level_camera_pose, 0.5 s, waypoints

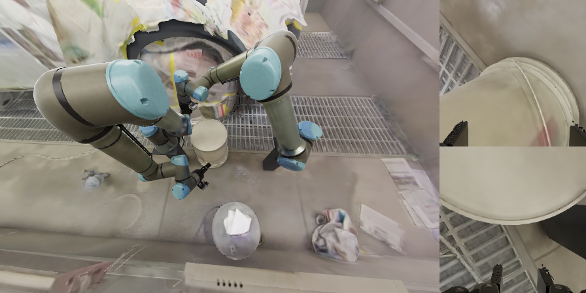R -256 718 564, -15 98 -14, -50 -19 -84, 34. L -119 839 229, 25 80 55, -69 55 -47, 88. Camera 1147, -2 90 43, 100 2 0
R436680391485598486450481416034 L470710307525580555431555453088

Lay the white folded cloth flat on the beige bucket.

R456674372472596492440476424034 L443705295539576553423558473088
